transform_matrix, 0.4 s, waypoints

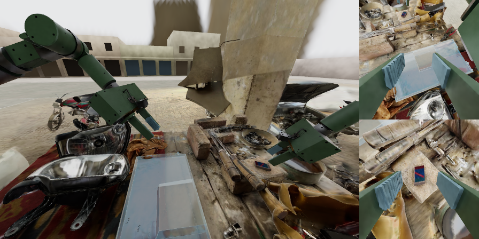R 468 -351 127, 25 43 -86, 86 -50 0, 58. L 443 81 251, -12 -63 -76, -99 17 1, 48. Base. Camera 132 -3 430, 91 0 -42, 0 -100 0
right matrix: 0.436 0.863 0.254 0.468 0.747 -0.505 0.433 -0.351 0.502 0.000 -0.865 0.127; gripper: 0.058
left matrix: -0.125 -0.985 -0.115 0.443 -0.755 0.170 -0.634 0.081 0.644 0.008 -0.765 0.251; gripper: 0.048
base: 0.000 0.000 0.000

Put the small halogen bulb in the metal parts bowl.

right matrix: 0.206 0.965 0.163 0.547 0.948 -0.238 0.212 -0.369 0.244 0.111 -0.963 0.115
left matrix: -0.124 -0.986 -0.115 0.443 -0.754 0.168 -0.634 0.081 0.645 0.008 -0.764 0.251
